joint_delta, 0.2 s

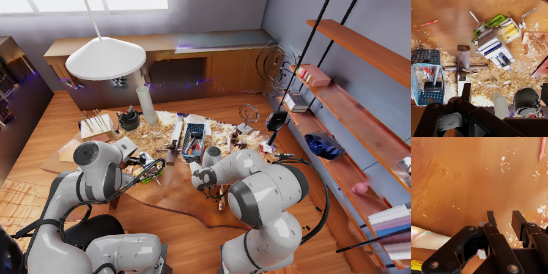R joints 6 4 16 -151 1 160 93, 413 -64 88, 6 6 -100, 96 28 8, 30. L joints 4 -63 6 -162 3 126 5, 343 290 397, 47 0 -89, -1 100 0, 89. Camera -96 -28 1114, 64 -2 -76, 1 -100 3

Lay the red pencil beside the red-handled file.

R575610493648412437661499
